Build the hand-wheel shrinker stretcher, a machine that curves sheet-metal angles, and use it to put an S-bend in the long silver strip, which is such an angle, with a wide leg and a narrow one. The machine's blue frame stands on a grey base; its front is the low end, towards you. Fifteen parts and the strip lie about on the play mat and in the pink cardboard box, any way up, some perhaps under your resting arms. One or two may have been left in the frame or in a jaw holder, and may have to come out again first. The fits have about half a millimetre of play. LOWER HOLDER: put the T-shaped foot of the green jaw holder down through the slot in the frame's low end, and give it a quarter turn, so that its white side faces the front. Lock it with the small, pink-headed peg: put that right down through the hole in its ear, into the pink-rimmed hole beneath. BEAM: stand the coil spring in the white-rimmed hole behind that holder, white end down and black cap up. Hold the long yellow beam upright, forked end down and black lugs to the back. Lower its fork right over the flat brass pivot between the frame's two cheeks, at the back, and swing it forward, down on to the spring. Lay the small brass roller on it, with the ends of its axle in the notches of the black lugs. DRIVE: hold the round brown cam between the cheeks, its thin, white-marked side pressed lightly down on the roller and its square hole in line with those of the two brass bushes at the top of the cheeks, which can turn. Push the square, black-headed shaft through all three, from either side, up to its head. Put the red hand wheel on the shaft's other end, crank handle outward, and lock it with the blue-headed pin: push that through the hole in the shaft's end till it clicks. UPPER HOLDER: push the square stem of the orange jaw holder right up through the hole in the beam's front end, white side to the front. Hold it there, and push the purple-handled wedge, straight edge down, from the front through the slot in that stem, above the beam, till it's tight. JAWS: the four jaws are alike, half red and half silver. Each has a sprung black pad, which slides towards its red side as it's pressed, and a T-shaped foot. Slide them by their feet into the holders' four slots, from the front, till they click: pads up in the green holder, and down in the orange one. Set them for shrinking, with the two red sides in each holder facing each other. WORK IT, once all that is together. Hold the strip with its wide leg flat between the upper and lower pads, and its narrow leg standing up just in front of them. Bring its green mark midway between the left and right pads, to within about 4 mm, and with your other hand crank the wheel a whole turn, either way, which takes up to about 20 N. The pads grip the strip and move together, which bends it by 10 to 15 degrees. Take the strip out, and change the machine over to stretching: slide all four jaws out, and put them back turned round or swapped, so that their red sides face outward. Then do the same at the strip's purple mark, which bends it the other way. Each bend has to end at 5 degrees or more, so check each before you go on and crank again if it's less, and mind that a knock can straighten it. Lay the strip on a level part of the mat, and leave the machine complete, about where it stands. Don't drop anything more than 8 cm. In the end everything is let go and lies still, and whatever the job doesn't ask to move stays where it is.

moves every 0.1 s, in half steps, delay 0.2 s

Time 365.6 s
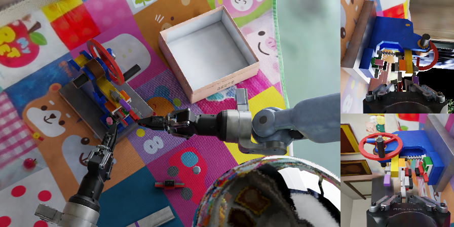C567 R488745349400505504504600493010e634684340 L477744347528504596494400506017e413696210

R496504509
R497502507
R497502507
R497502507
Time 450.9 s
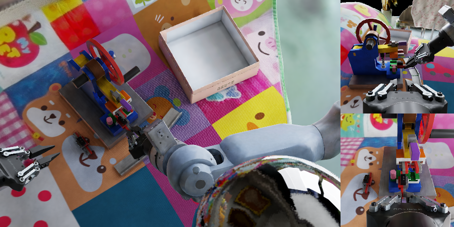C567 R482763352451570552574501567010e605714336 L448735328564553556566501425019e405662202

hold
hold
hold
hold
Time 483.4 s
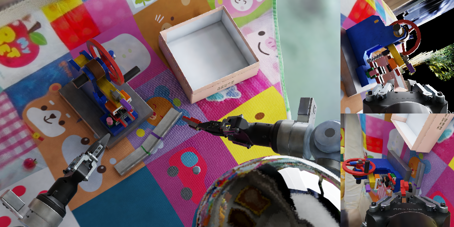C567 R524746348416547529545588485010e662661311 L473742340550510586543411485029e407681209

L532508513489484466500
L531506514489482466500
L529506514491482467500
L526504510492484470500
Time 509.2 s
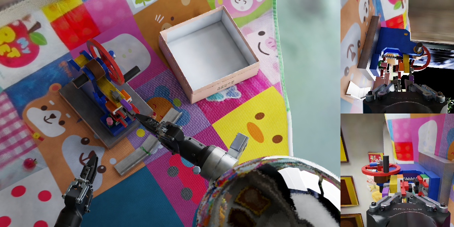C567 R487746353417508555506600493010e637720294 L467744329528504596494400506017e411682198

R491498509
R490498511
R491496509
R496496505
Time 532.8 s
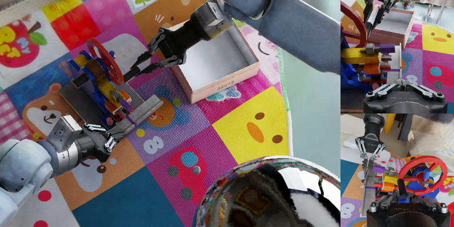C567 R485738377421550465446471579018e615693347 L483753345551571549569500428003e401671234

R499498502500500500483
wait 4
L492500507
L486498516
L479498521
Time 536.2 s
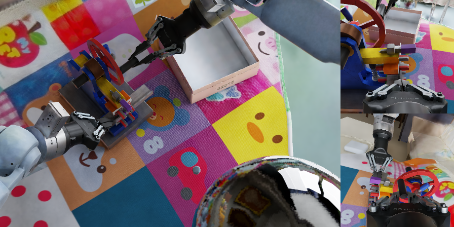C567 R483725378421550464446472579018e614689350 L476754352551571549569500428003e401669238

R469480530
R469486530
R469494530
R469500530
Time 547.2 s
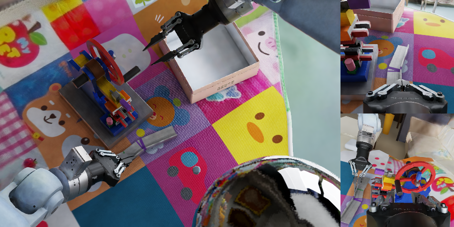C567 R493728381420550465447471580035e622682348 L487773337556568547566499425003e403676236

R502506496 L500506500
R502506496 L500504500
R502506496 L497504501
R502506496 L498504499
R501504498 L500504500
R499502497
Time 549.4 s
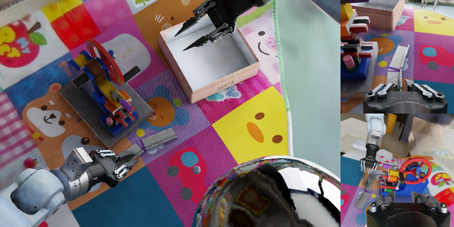C567 R513722389421551465446471579035e630677346 L487775337555568548566499425019e403677236

R567468540 L494476495
R542476528e514472498 L496482498
R516488514e508476502 L492470494
R502498505 L487454490
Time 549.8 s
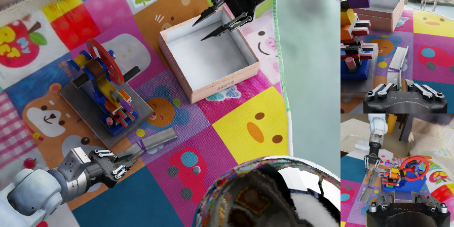C567 R522717393421550464446471579035e632675345 L486772336555569548565500424019e402675233

R502498505 L485442491
R502496505 L487440490
R502496505 L469450481
R502496505 L449460476
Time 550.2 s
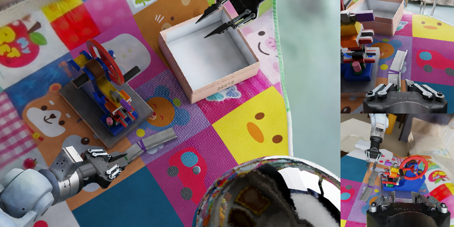C567 R522717393422551464446472579035e632672345 L483763333555569547565499424019e401670227

R502496505e504480502 L436466472
R500496504e504478502 L460478486e503492460
R504496506 L463478485e505494460
R502496505 L455474474
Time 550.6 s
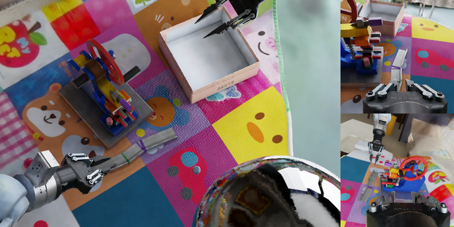C567 R522717393421550464446472579035e632671346 L473757329555569548566500425019e402665218

R503496504 L439472474
R503496504 L458480485
R503496504 L466484488
R501496503e502484501 L468482487
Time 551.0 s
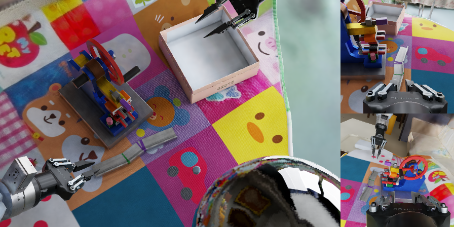C567 R522717393421551464446472579035e633669346 L465753324555568547566499425019e403662210

R501496503e504482502 L465484490
R503498504 L473486492
R501496503 L479488493
R501496503 L480490495
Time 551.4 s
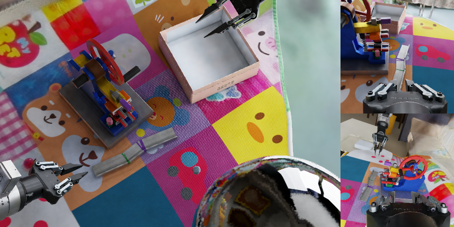C567 R523717393421550464446471579035e633668346 L460750321556568547565499424019e404660206

R501496503 L484492497
R501498503 L484492497
R501498503 L486492496
Re501484503 L484492497
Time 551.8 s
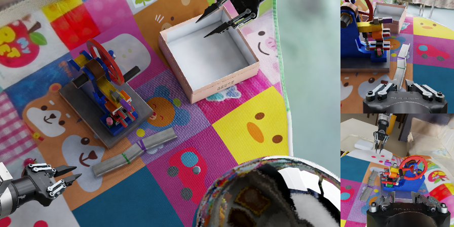C567 R523717393421550464446471579035e633667346 L458749320556568547565499424019e404659204

Re501482503 L488492497
R503498504 L491494500
R501498503 L496496500
L497498501
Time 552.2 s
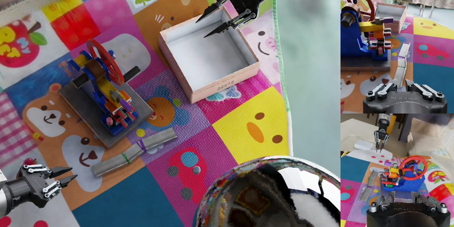C567 R522717393421550464446471579035e633666346 L456748319556568547566499425019e405659203

L497498501
L497498501
L497498501
L497498501
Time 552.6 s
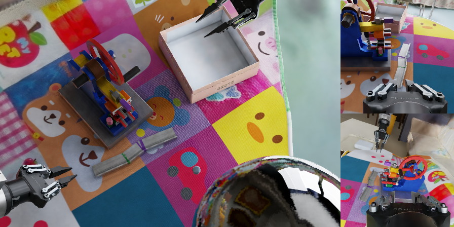C567 R522717393421550465446471579035e633665346 L456748319556568547566499424019e405658202

L497498501
hold
hold
hold
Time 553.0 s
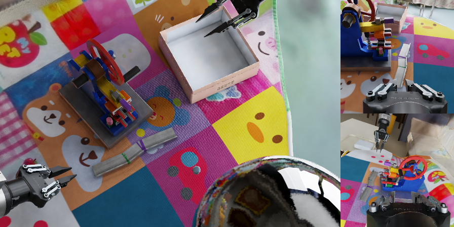C567 R522717393421550465446471579035e633665346 L456748319555568547566499425019e405658202

hold
hold
hold
hold
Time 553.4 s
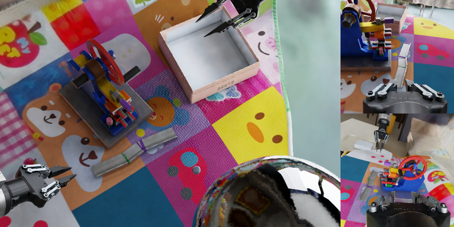C567 R523717394421550465446471579035e633665346 L456748319555568547566499425019e405658202

done
